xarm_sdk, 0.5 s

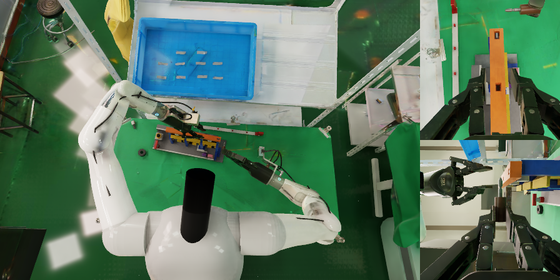R 338 -120 218, 53 85 -1, 1 -2 -100, 13. L 421 -15 240, -12 -64 -76, -98 20 -1, 31. Camera 40 -42 1347, 30 -1 -95, -1 -100 1
right.set_servo_cartesian([338.0, -120.5, 218.4, -90.9, -1.0, -31.7])
right.set_gripper_position(118)
left.set_servo_cartesian([421.0, -15.2, 240.5, -178.9, -40.3, -102.1])
left.set_gripper_position(274)

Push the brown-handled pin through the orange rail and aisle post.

right.set_servo_cartesian([338.6, -88.0, 196.0, -89.9, 0.0, -31.2])
right.set_gripper_position(0)
left.set_servo_cartesian([420.9, -15.2, 240.2, -179.0, -40.3, -102.1])
left.set_gripper_position(281)
